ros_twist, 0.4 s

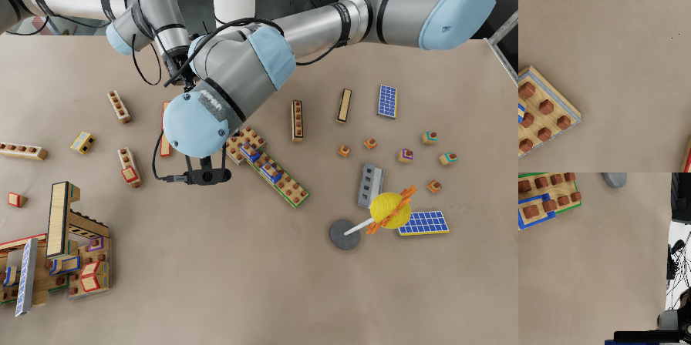R 447 -78 217, 79 29 -54, 54 10 84, 32. L 456 -75 207, -54 -10 -84, 8 -99 7, 64. Camera 800 5 697, -43 7 -90, 6 100 5

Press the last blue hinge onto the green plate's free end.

right_twist: {linear: {x: 0.000, y: 0.000, z: 0.000}, angular: {x: 0.01, y: 0.00, z: 0.00}}
right_gripper: {position: 0.000}
left_twist: {linear: {x: 0.000, y: -0.001, z: 0.000}, angular: {x: 0.00, y: 0.00, z: 0.00}}
left_gripper: {position: 0.075}
